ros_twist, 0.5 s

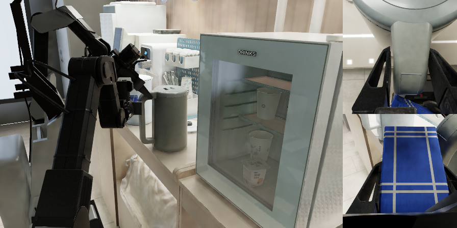R 282 176 198, 46 87 -17, 89 -46 1, 52. L 362 191 222, 70 -1 -72, -1 -100 1, 35. Camera -4 -720 494, 43 84 -33, 89 -45 1

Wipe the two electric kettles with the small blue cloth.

right_twist: {linear: {x: 0.000, y: -0.003, z: -0.141}, angular: {x: -0.09, y: 0.04, z: -0.01}}
right_gripper: {position: 0.011}
left_twist: {linear: {x: 0.001, y: 0.000, z: 0.000}, angular: {x: 0.00, y: 0.00, z: 0.00}}
left_gripper: {position: 0.000}
